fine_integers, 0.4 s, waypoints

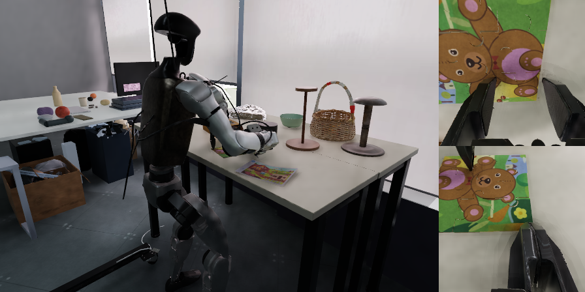R 306 -52 11, 19 82 -53, 98 -20 5, 0. L 226 53 18, -3 0 -100, -99 16 3, 47. Camera -397 -835 400, 54 77 -33, 82 -58 0
30605,-5244,1079,-17918,-15015,-10301,0,22552,5272,1821,20255,-23695,-337,4700

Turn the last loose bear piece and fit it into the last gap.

30662,-4552,2069,-17383,-14633,-10759,0,22875,5136,3055,20196,-23720,-331,4993
